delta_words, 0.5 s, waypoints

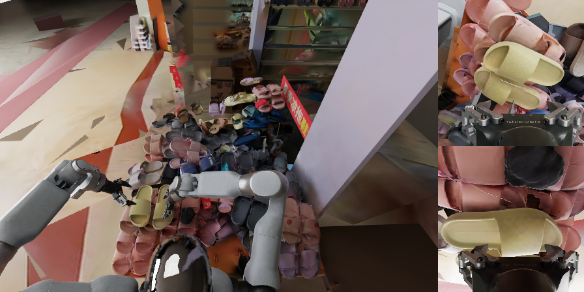R -265 966 497, -52 85 6, 7 11 -99, 101. L -381 842 495, 43 87 24, -48 0 88, 101. Camera 1274, 2 71 70, 100 -3 0

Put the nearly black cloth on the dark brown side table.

R right 24 up 36 near 3 tipaway 0 open 1 L right 0 open 1
